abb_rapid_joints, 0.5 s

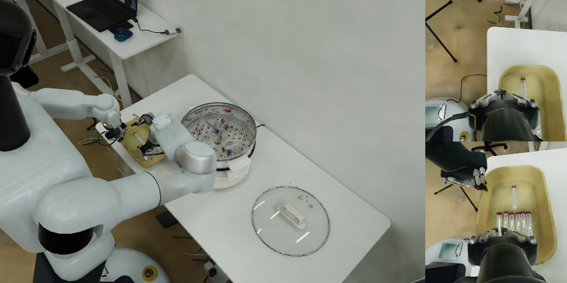R joints 6 89 -76 66 57 -36 -27, 377 239 29, -15 49 -86, 99 2 -16, 10. L joints 54 -32 6 -115 -127 -43 -83, 336 350 47, 15 25 -96, 99 -2 15, 4. Camera 6 -626 1153, 43 49 -76, 75 -67 0
T_ROB_R: MoveAbsJ [5.9,88.8,-76.3,66.3,57.4,-35.9,-26.7], vmax, fine, tool0;
T_ROB_R: g_MoveTo 9.9;
T_ROB_L: MoveAbsJ [53.9,-31.8,6.1,-114.6,-127.3,-42.8,-83.0], vmax, fine, tool0;
T_ROB_L: g_MoveTo 3.6;

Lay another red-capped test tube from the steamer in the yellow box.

T_ROB_R: MoveAbsJ [6.6,90.1,-79.1,65.1,60.0,-33.8,-25.2], vmax, fine, tool0;
T_ROB_R: g_MoveTo 24.9;
T_ROB_L: g_MoveTo 0.0;
